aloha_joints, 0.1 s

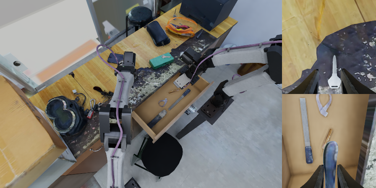R joints 8 72 30 -34 -4 -83, 213 -301 43, 22 9 -97, 98 2 22, 16. L joints -46 145 126 -45 -10 -21, 436 -64 65, 43 -20 -88, -39 -92 2, 26. Camera 44 180 764, 34 -30 -89, -67 -74 0
[-0.799, 2.527, 2.197, -0.777, -0.171, -0.358, 0.29, 0.133, 1.265, 0.516, -0.589, -0.065, -1.457, 0.18]

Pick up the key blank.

[-0.811, 2.554, 2.223, -0.768, -0.191, -0.353, 0.29, 0.125, 1.242, 0.506, -0.606, -0.072, -1.474, 0.11]
